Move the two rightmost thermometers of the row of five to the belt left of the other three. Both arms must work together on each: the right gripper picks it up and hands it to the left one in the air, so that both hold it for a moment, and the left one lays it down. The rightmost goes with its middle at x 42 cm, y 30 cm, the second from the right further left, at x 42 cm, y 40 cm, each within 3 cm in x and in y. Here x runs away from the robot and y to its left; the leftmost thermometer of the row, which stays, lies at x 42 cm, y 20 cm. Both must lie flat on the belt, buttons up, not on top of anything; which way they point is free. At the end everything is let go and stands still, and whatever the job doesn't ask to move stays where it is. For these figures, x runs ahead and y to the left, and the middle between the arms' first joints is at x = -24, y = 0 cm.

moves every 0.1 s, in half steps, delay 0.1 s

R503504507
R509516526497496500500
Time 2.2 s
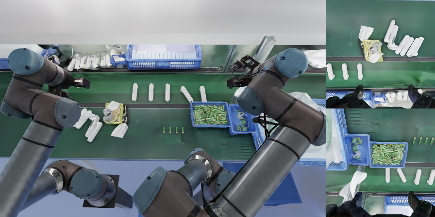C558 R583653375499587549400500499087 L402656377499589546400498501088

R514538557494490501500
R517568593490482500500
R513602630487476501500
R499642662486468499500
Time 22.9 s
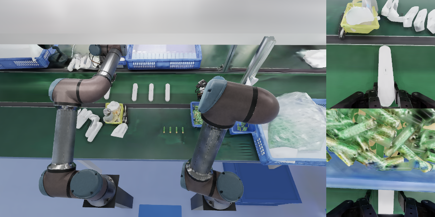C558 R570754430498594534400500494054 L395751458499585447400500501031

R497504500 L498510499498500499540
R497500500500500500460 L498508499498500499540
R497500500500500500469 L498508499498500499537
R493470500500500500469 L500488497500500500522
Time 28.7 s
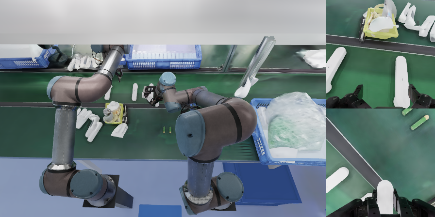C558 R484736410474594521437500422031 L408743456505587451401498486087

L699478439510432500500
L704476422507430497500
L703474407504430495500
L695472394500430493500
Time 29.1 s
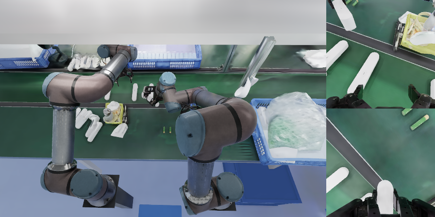C558 R484736410474594521437500422031 L432741450517589458408499460087

L682470384496434492500
L664470379493438490500
L644470379490446490500
L619472389490454490500
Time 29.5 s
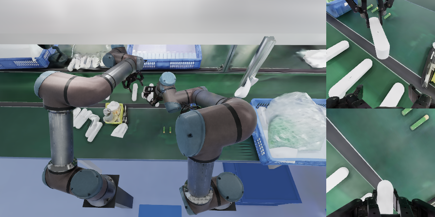C558 R484736410474594521437500422031 L454738437531588464423501436087

L595476406490464493500
L567480427492474494500
L544486453495482496500
L524490473497490498500
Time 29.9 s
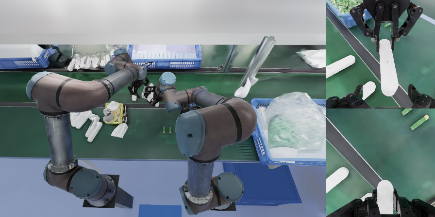C558 R484736410474594521437500422031 L466736425539585466435500424088

L512492487500494497500
L506494495
L504494498
L501496498
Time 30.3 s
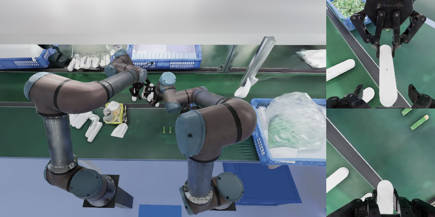C558 R484736410474594521437500422031 L468735422541585466437500422088

L501496498
hold
hold
hold
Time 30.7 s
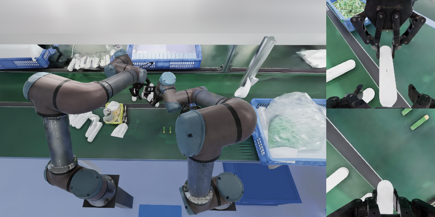C558 R484736410474594521437500422031 L469734422542585467438500422088

hold
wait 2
L499500502499500502460
L499500502499500502460
L499500502499500502460
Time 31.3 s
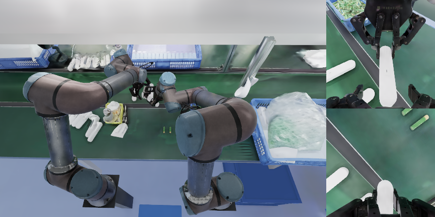C558 R484736410474594521437500422031 L469734422542585467438500422088

hold
L500502500500500500460
L500504500500500500460
L500502500500500500460
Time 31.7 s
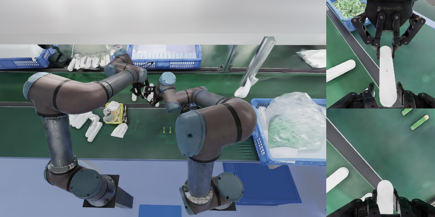C558 R484736410474594521437500422031 L468734422541585467438500422048

L500502500500500500460
L500502500500500500460
L501500498500500500469
L501500498500500500469
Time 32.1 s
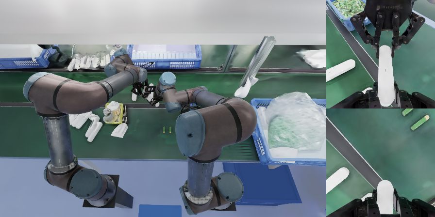C558 R484736410474594521437500422031 L468734422541585467438500422031

L501500498500500500469
R498500499500500503540
R498500499500500503540
R498500499500500503540
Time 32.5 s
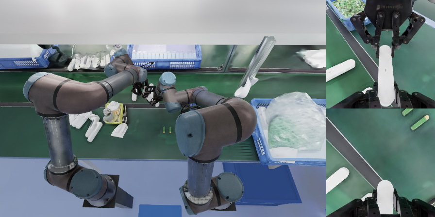C558 R484736410474594521437500422031 L468734422541585467438500422031

R500500500500500500540
R501500498500500500540
R503502500500500500536
R503502500500500500520
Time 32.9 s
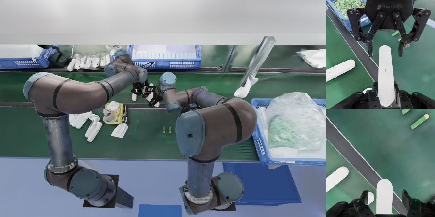C558 R484735410473594522437500422069 L469734422541585467438500422031

R503502500500500500517
R502500501500500500514
R500500500
hold
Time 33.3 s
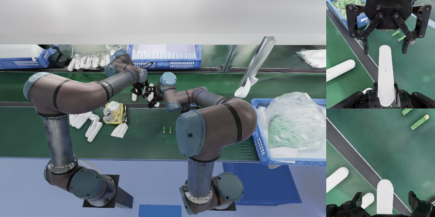C558 R484736410473594522437500422088 L469735422541585467438499422031

hold
L497498508501502498490
L488502521502508501490
L474504543505518504490
L454510568506528505490
L433516590509540509490
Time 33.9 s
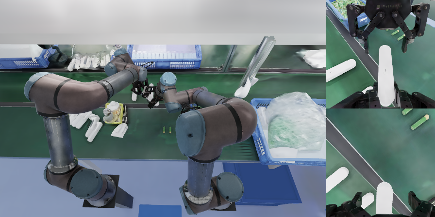C558 R484736410473594522437500422088 L467734424540585466435500424031

L413518607509552509490
L394518616509562509490
L376518618504570508490
L361516614501576506490
